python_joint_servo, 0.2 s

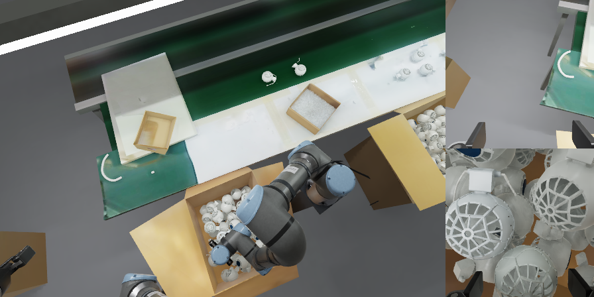R joints 10 -144 -114 -13 90 -180, 34 64 -110, 0 -1 -100, -98 -17 0, 88. L joints -44 -53 -110 -86 70 41, 372 537 544, 49 0 -87, 2 -100 1, 87. Camera 81 22 1379, 26 -18 -95, -57 -82 0
right.servo_j([0.180, -2.505, -1.989, -0.221, 1.571, -3.138])
right.gripper.move(0.088)
left.servo_j([-0.761, -0.919, -1.928, -1.495, 1.216, 0.708])
left.gripper.move(0.087)

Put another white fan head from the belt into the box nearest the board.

right.servo_j([0.174, -2.437, -2.010, -0.269, 1.571, -3.144])
